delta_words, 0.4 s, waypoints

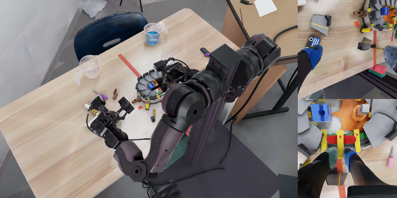R 68 1024 705, -16 95 27, 85 -1 53, 9. L -118 950 532, 18 75 63, 72 -54 44, 92. Camera 1105, 0 85 53, 100 0 0

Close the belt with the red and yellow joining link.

R down 6 near 2 tipaway 0 close 9 L away 1 tipaway 0 open 1
